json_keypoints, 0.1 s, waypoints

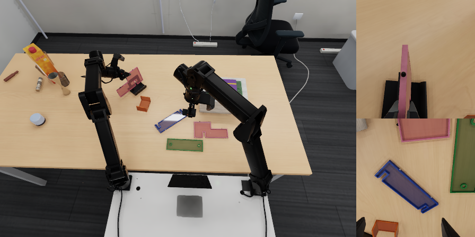R 303 13 181, 9 11 -99, -99 10 -8, 67. L 563 351 117, 49 -63 -60, -61 -74 27, 6. Camera -189 31 905, 51 3 -86, 4 -100 -2
{"right": {"points": [292.6, -0.5, 300.2, 346.3, 8.7, 184.9, 260.5, 17.8, 178.1]}, "left": {"points": [504.1, 426.5, 189.3, 555.3, 341.2, 120.9, 571.3, 360.5, 113.8]}}

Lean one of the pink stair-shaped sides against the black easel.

{"right": {"points": [292.6, 0.7, 299.6, 346.2, 9.4, 184.2, 260.2, 18.2, 177.5]}, "left": {"points": [507.6, 424.8, 189.5, 559.3, 341.0, 120.1, 571.5, 355.8, 114.2]}}
